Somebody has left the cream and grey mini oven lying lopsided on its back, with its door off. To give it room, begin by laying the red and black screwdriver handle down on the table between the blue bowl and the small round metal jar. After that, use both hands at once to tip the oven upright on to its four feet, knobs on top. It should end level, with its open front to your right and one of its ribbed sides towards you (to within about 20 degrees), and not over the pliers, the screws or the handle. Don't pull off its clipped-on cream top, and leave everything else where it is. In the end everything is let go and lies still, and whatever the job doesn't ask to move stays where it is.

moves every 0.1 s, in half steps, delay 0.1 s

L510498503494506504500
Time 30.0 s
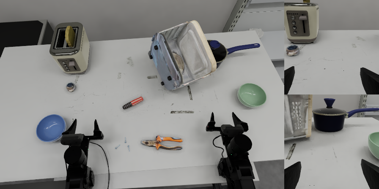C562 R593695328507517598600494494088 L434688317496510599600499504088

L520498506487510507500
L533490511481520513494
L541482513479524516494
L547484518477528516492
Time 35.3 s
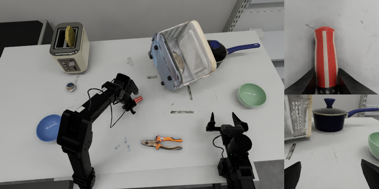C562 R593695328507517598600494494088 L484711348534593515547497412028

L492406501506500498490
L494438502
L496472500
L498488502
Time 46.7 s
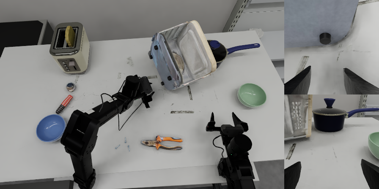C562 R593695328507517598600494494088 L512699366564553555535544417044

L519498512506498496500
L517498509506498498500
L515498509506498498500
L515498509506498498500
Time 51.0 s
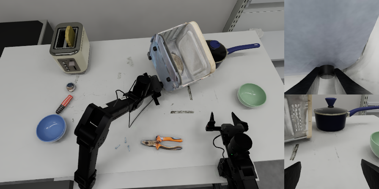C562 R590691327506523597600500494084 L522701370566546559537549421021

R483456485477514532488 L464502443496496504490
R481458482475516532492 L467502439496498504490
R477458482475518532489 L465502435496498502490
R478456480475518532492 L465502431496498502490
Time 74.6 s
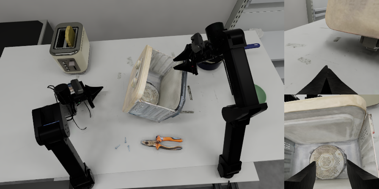C562 R532649361419558504514513598044 L448697366587511548548502412000

R503480460520506474505 L539498513508514497500
R509496457514508469505 L541498515510514499500
R509498459514510471500 L541496513510514499500
R503492458518508475500 L539498513508514497500
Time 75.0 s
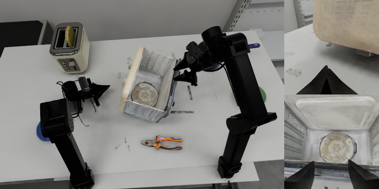C562 R531648347430571504514508599048 L456698368591508540539506408000

R501494456518508475500 L539500513508516497500
R501494456518508475500 L539500513508516499500
R501498456516508475500 L541498511508514499500
R503502456516510475500 L541502511508514499500
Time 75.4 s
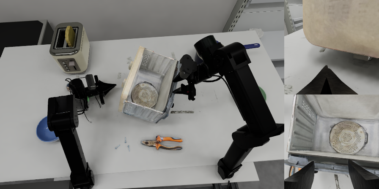C562 R529649334442581506513503599049 L464699370595504530530510405000

R507504460516510477500 L537502509508512499500
R511500485515512485500 L524500506506508498500
R511506487509512487500 L518500505504506498500
R507506487509510487500 L517502507504506498500
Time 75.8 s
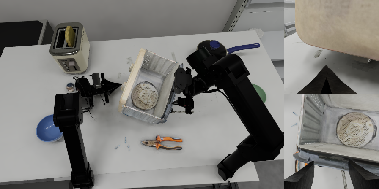C562 R528651326451587510515496599049 L470700371597502524523513404000

R505510482507508487500 L519502508504506498500
R509512483505506486500 L516500505
R511514483501506486500 L512500505502504498500
R513516483499506488500 L510500505
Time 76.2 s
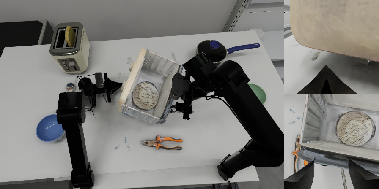C562 R527651322456589515514491599049 L473700372598501520520516403000

R513514485499508488500 L508500505502502500500
R511514487499508490500 L508500505
R509514487497506490500 L508502505502502500500
R509514489497506490500 L508500505
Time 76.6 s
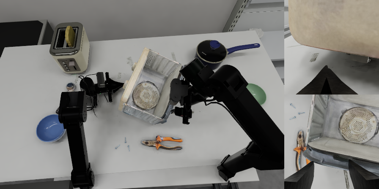C562 R528653319460590515515490598049 L475701372598501518518516403000

R508510495498506494500 L504500504
R508508497498506496500 L502500504
R504506498
R502504500 L500500504
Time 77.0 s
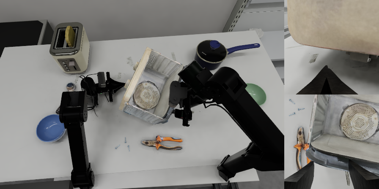C562 R528653318463591516515489598049 L475701372598501518517517403000

L500500504
L500500504
hold
hold
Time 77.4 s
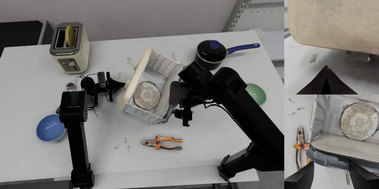C562 R529653318463591516515489598049 L475701373598501518518517403000

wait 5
R500500500
R500496500
R498492500500504504500
R498486500501504508500
R496480500503502510500
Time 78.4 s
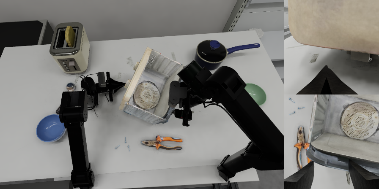C562 R529653318464592515515489598049 L475701373598501518518517403000

R496476502503502512500
R494470502505502514500
R493464511511504515500
R493460517513506515500
R492460521515506515500
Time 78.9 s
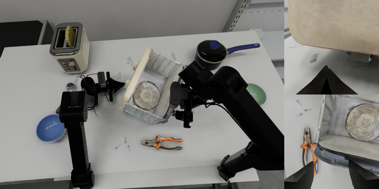C562 R528651315460591512514493599050 L475701373598501518518517403000

R488454521517506519500
R484448523518504522500
R468436524520504528500
R456434523520504530500
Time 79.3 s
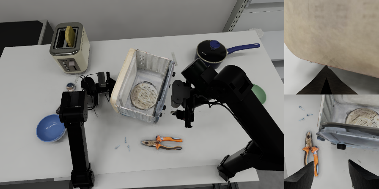C562 R526647315455588513514493599050 L475701373598501518518517403000

R456448521518504526500
R464458521519506520500
R472464524517506517500
R476466528517508517500
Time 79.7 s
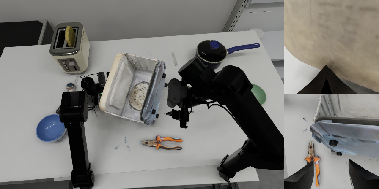C562 R520644313450586513512492599050 L475701373598501518518517403000

R476466528517508517500
R476464526519508516500
R478466526519506516500
R484466529517508515500
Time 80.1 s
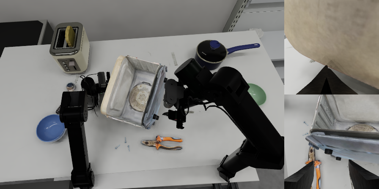C562 R518643313449585513512492599050 L475701373598501518518517403000

R488466529517508515500
R490468529517508513500
R492468529517508513500
R492468529517508513500
